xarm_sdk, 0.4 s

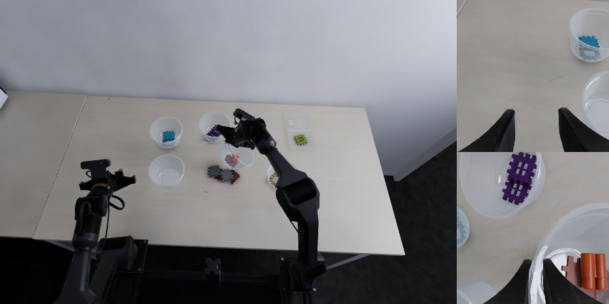R 434 -11 157, 29 37 -89, -17 -89 -42, 8. L 221 356 221, 73 19 -65, 25 -97 -1, 36. Camera -129 -45 1052, 50 3 -87, 10 -99 2
right.set_servo_cartesian([433.6, -10.6, 157.2, -154.5, -11.1, -16.0])
right.set_gripper_position(67)
left.set_servo_cartesian([220.6, 355.6, 220.9, -179.4, -49.2, 13.9])
left.set_gripper_position(310)

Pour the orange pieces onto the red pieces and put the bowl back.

right.set_servo_cartesian([407.1, 20.9, 158.9, -136.6, 11.5, -23.1])
right.set_gripper_position(29)
left.set_gripper_position(311)
